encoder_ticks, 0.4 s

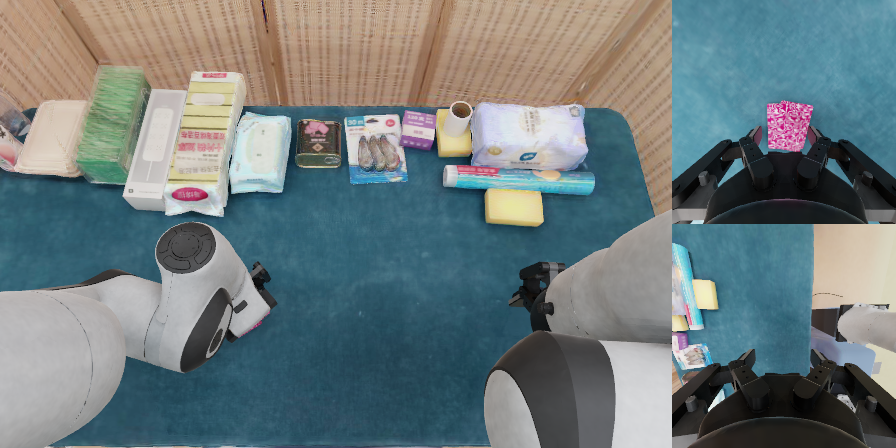R joints 1 -40 -1 -153 1 111 45, 327 -247 316, -2 2 -100, -100 1 3, 85. L joints -11 14 -1 -151 1 165 77, 413 156 34, 0 0 -100, -70 71 0, 72. Camera 252 -32 860, 37 2 -93, 4 -100 -1
2058,1589,2037,307,2057,3314,2561,85,1919,2206,2037,330,2059,3921,2925,72

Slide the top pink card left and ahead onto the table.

2058,1589,2037,307,2057,3314,2561,85,1919,2207,2037,332,2055,3921,2929,72
